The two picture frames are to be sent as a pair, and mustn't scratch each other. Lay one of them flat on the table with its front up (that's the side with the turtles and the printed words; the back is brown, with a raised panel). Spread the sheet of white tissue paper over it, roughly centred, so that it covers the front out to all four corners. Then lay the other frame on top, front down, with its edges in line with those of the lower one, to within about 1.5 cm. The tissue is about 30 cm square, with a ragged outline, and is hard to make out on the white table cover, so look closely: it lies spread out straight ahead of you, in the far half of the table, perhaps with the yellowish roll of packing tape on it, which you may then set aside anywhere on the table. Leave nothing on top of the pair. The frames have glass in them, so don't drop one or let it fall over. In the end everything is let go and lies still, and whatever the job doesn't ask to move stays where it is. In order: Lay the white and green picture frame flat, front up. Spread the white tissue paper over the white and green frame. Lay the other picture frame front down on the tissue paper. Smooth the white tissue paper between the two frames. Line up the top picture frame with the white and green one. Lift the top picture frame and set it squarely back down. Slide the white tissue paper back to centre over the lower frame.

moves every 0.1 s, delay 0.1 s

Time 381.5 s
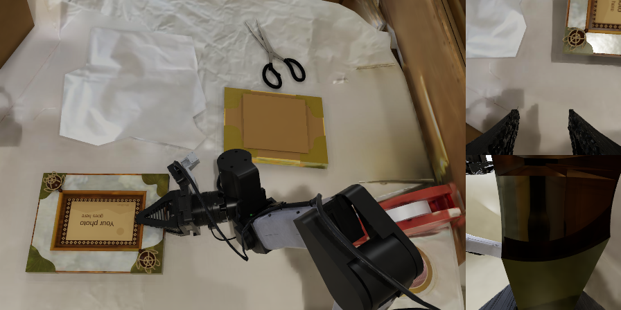C562 R488700312404524485523597507018 L422687340553583513508511401050

R503519486493496497490
R503518486493496497490
R503518486493496496490
R503519486493496496490
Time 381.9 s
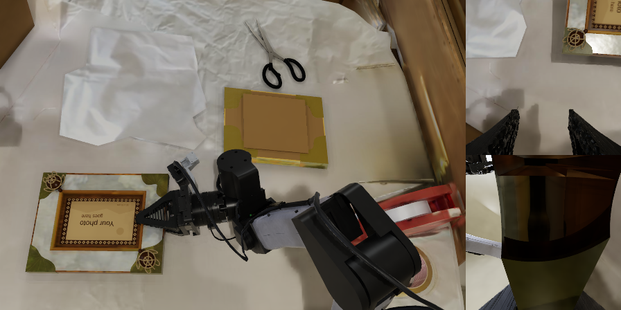C562 R488700312404524485523597507018 L422687340553583513508511401050

R503519486493496496490
R503517487493497496490
R504513490494498497490
R504508492495499498490
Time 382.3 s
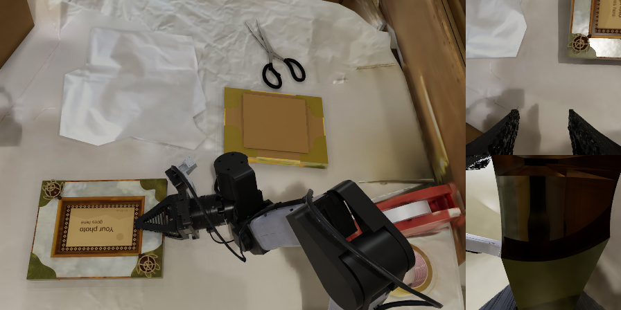C562 R488703310405524482524597505018 L421687340553583513508511401050

R504507494496499498490
R503506495497500498490
R502504497
R501502499
